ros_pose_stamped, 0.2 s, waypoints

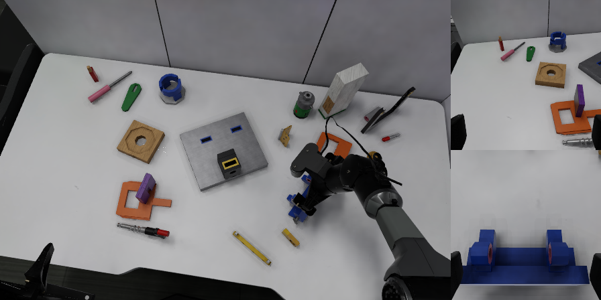R 366 -204 79, 14 24 -96, 87 -50 1, 100. L 115 311 276, 89 2 -46, -2 -100 -7, 100. Camera 101 -46 870, 38 6 -92, 16 -99 0
right_pose: {position: {x: 0.3662, y: -0.2042, z: 0.0790}, orientation: {x: -0.856, y: -0.498, z: -0.122, w: 0.067}}
right_gripper: {position: 0.0998}
left_pose: {position: {x: 0.1146, y: 0.3111, z: 0.2761}, orientation: {x: -0.853, y: 0.028, z: -0.520, w: 0.027}}
left_gripper: {position: 0.0998}

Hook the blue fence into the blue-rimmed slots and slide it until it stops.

right_pose: {position: {x: 0.3653, y: -0.2001, z: 0.0665}, orientation: {x: -0.856, y: -0.499, z: -0.119, w: 0.068}}
